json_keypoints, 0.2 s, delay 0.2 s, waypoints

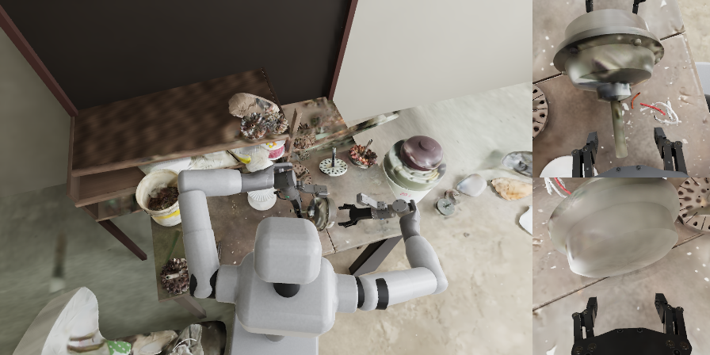R 404 -256 49, 7 85 -52, 100 -8 0, 71. L 380 -65 148, 3 -33 -94, -100 -9 0, 68. Camera -192 46 1324, 52 3 -85, 7 -100 1
{"right": {"points": [396.1, -358.4, 111.8, 359.0, -252.8, 49.1, 449.3, -259.8, 49.3]}, "left": {"points": [376.4, -25.7, 261.6, 336.4, -69.5, 148.3, 424.5, -61.4, 148.6]}}

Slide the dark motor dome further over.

{"right": {"points": [396.4, -358.6, 111.7, 358.6, -253.3, 48.4, 450.2, -259.9, 49.3]}, "left": {"points": [383.7, -29.0, 242.4, 347.7, -72.7, 129.3, 426.9, -65.5, 129.3]}}
